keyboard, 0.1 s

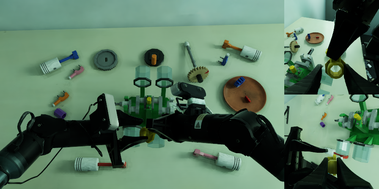R 27 599 211, -65 71 28, 76 64 12, 15. L -14 610 203, 89 43 18, 22 -7 -97, 41. Camera 855, -1 90 44, 100 1 0

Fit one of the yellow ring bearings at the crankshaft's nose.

R> x15 L> a3 r2 x1
